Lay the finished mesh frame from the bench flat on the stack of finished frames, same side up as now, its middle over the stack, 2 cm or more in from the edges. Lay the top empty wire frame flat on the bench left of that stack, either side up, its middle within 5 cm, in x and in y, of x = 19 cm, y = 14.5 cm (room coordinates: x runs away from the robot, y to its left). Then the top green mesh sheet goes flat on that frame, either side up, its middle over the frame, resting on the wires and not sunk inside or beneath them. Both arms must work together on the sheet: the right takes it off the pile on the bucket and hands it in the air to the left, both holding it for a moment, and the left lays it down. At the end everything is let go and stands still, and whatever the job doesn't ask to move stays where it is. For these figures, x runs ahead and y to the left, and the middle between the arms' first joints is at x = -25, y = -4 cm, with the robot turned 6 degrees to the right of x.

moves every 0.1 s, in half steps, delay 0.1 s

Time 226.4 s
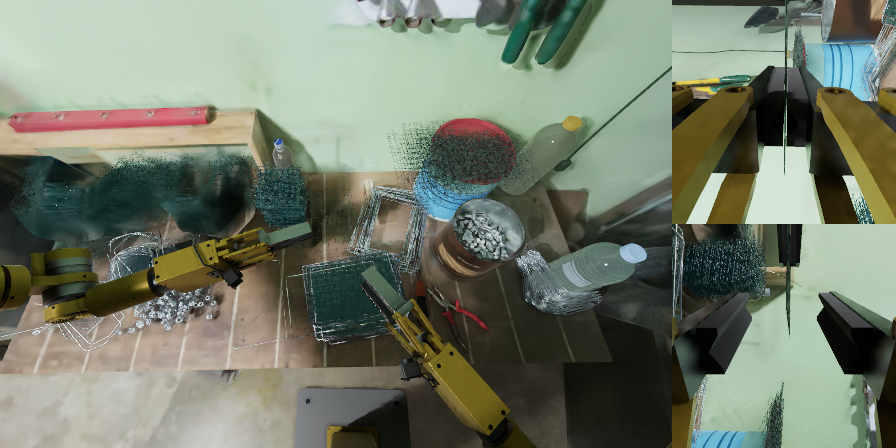C565 R508609281440507579497400506048e601568250 L485609302594500534500600499001e368548259

R530484454481496486500e508466518
R522484469489496491500e505476512
R508490485e500492503
hold
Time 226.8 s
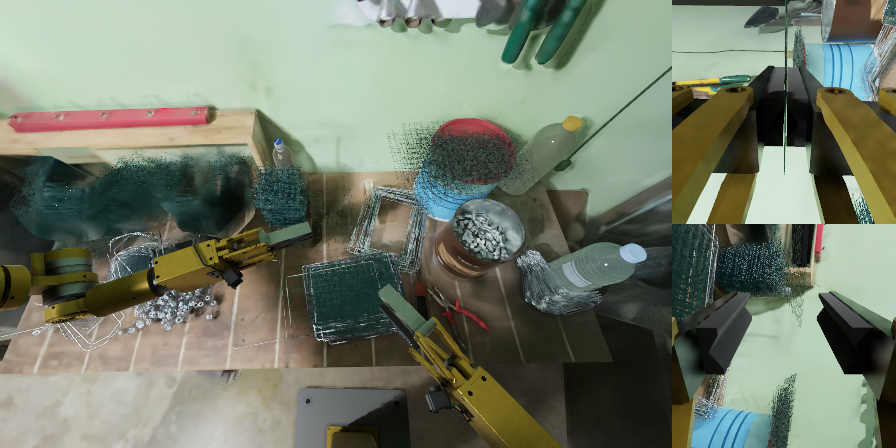C565 R514607273439521577487402517048e603562254 L485609302594500534500600499001e368549259

hold
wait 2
L505496497501500498499e503506500
L515488489502496491499e511522496
L525480477503490481499e522544493
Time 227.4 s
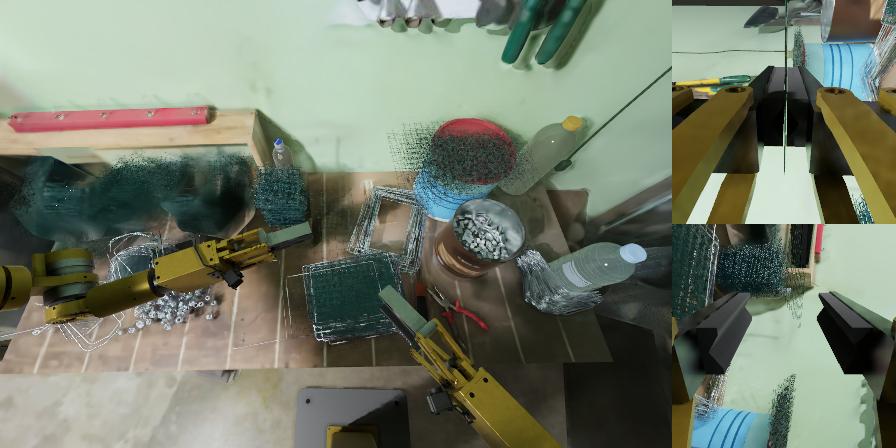C565 R514607273439521577487402517048e603562254 L485608302594499535501600500001e369550259

L529476467503486476499e530564487
L523482467500478473499e535578478
L507490474500466473499e539592468
L487510478496456478499e542602455
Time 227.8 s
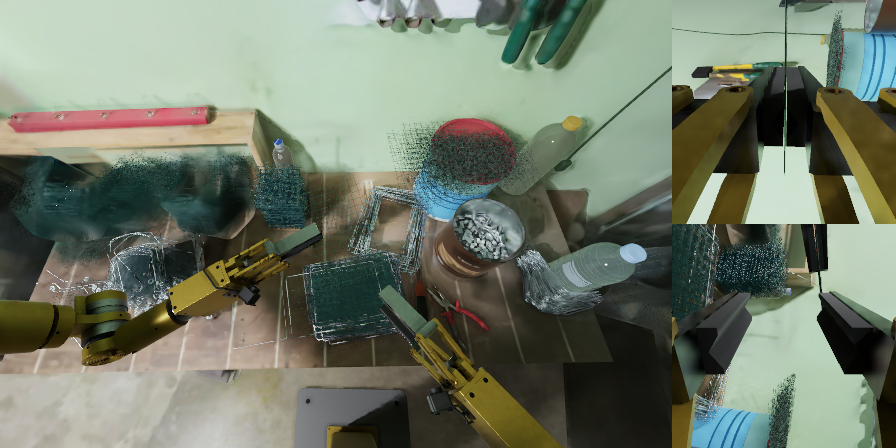C565 R514607273439521577487402517048e603562254 L489602298585480549519598507001e375563256

L462538483491448486499e540602442
L441562480487444497499e538598432
L423584473482442505499e536594422
L412598460478444513499e531584419
